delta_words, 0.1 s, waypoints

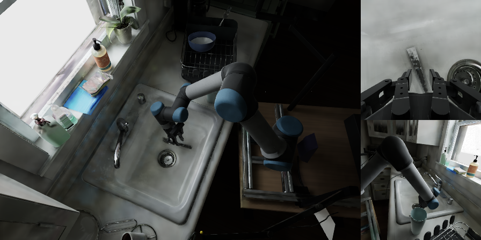R -6 1280 508, 40 87 -30, -59 -1 -81, 32. Camera 1142, 0 89 45, 100 0 0

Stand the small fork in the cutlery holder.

R right 5 down 6 away 1 tipright 1 close 1
